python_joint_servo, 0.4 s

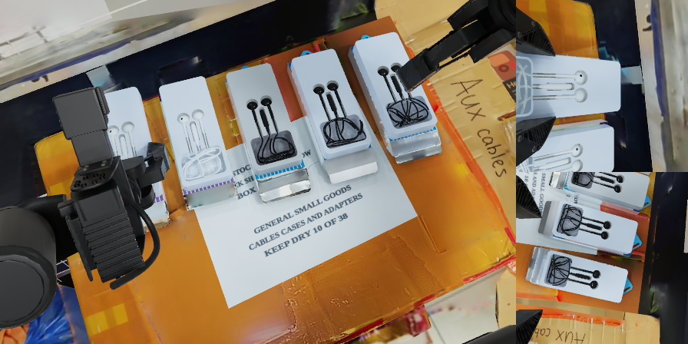R joints 37 -121 -45 -108 -159 58 -48, 426 -254 185, 23 7 -97, 26 -97 -1, 99. L joints -51 57 -63 -128 114 23 76, 469 162 62, 64 0 -77, 0 -100 0, 72. Camera 164 54 698, 34 -10 -94, -28 -96 0
right.servo_j([0.645, -2.110, -0.783, -1.881, -2.775, 1.006, -0.830])
right.gripper.move(0.099)
left.servo_j([-0.888, 0.992, -1.103, -2.229, 1.995, 0.410, 1.334])
left.gripper.move(0.072)

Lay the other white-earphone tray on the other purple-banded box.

right.gripper.move(0.100)
left.servo_j([-0.894, 1.000, -1.107, -2.219, 1.993, 0.413, 1.320])
left.gripper.move(0.031)
